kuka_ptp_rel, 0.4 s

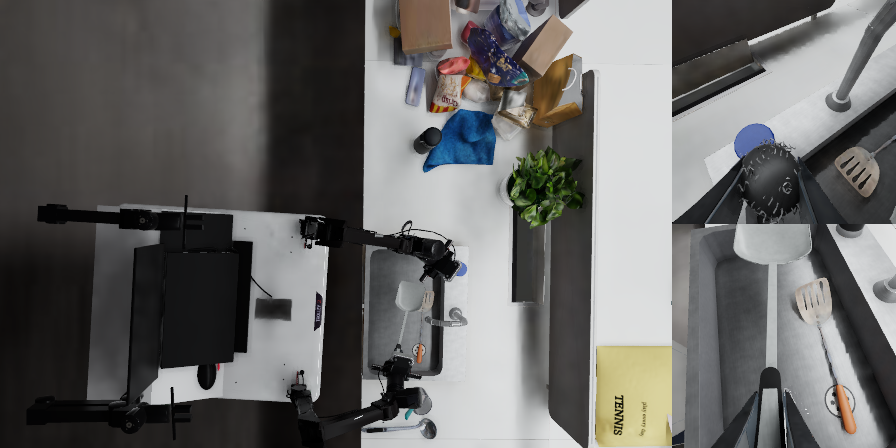R joints 16 93 74 -46 -40 -58, 333 -102 155, 11 70 -70, 99 -16 -1, 20. L joints -6 96 71 -8 21 17, 485 192 180, 72 -44 -54, -53 -84 -2, 39. Camera 67 349 2000, 2 -1 -100, 100 6 1

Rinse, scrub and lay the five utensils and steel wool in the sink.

R: PTP_REL {A1 5.95, A2 1.45, A3 0.18, A4 2.19, A5 0.83, A6 1.90}
R: GRIP(0.0)
L: PTP_REL {A1 2.63, A2 -1.96, A3 7.95, A4 -33.01, A5 14.58, A6 30.21}
L: GRIP(0.0)
